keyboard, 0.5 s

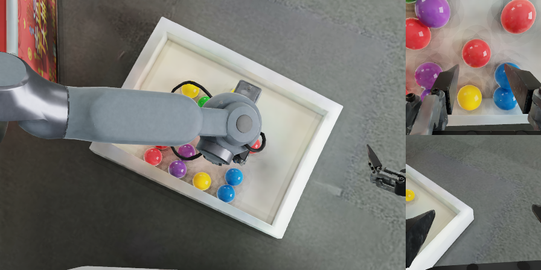R 340 947 174, -18 58 80, 97 -1 23, 101. L 43 1100 172, 0 100 0, 90 0 -45, 50. Camera 1188, 0 98 19, 100 0 0

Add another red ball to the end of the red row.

L> a1 f11 w4 x1
